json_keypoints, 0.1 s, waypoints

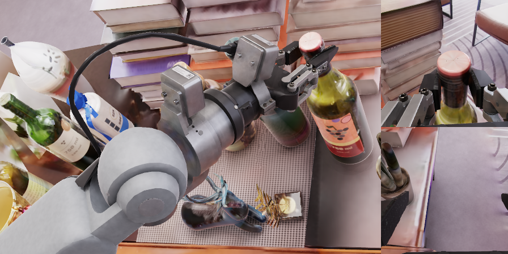R 409 -226 151, 78 9 -62, 14 -99 4, 100. L 532 -32 310, 78 -44 -45, -50 -87 -1, 27. Camera 155 -212 859, 37 50 -78, 22 -87 -45
{"right": {"points": [315.6, -236.7, 225.1, 400.9, -166.9, 148.5, 417.4, -286.1, 152.8]}, "left": {"points": [439.3, 21.0, 363.6, 520.6, -52.5, 309.4, 544.1, -11.7, 309.7]}}

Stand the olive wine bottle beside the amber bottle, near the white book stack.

{"left": {"points": [390.7, 65.5, 438.7, 483.5, 8.3, 387.6, 492.4, 26.2, 387.6]}}
